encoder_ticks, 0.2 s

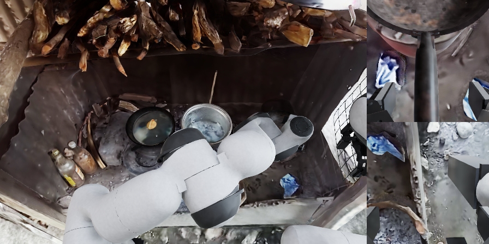R joints -6 -57 -8 -150 -8 91 34, 237 -389 542, -3 -1 -100, -100 -1 3, 85. L joints -76 47 24 -88 -5 155 -78, 471 -345 271, 41 -20 -89, -42 -91 1, 64. Camera -123 55 1099, 64 5 -76, 8 -100 0
1976,1396,1958,347,1962,3082,2438,85,1188,2588,2321,1052,1993,3809,1155,64

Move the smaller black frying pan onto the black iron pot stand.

1976,1396,1958,347,1962,3082,2438,85,1182,2589,2333,1050,2002,3803,1134,65
